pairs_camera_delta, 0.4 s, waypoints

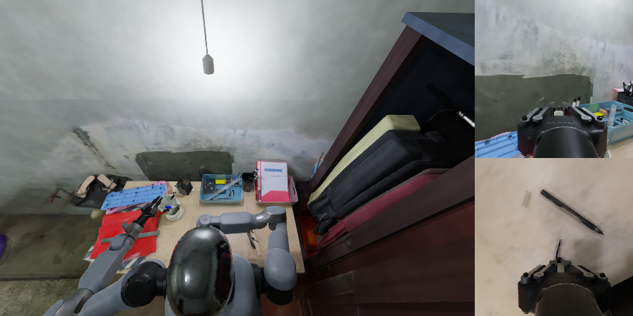R -191 538 1120, -11 72 68, 84 44 -32, 11. L -470 242 1136, 42 -69 59, 91 31 -28, 17. Camera 1238, 2 -62 -79

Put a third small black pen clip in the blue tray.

R: position x=+12 y=-59 z=-6 rotation rx=+3.1 ry=-1.7 rz=-3.1 grip=-11 | L: position x=-21 y=+24 z=-47 rotation rx=-0.1 ry=+0.1 rz=+0.1 grip=+40
